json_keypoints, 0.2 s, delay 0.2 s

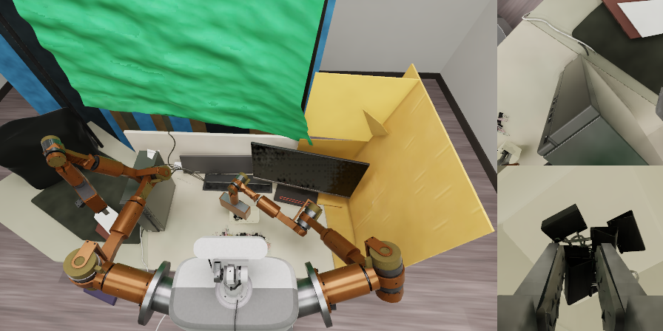R 409 40 32, 0 0 -100, -54 -84 0, 13. L 282 534 429, -3 3 -100, 70 72 0, 84. Camera -144 -50 1318, 56 2 -83, 0 -100 -2
{"right": {"points": [408.4, 40.9, 152.1, 417.7, 54.4, 32.1, 400.0, 26.5, 32.2]}, "left": {"points": [285.4, 529.7, 548.5, 318.0, 571.0, 428.8, 245.4, 496.7, 428.5]}}

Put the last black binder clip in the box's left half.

{"right": {"points": [408.4, 41.2, 150.2, 421.5, 61.0, 30.2, 395.8, 20.5, 30.3]}, "left": {"points": [285.6, 529.7, 548.6, 317.8, 570.7, 428.8, 245.6, 497.0, 428.6]}}
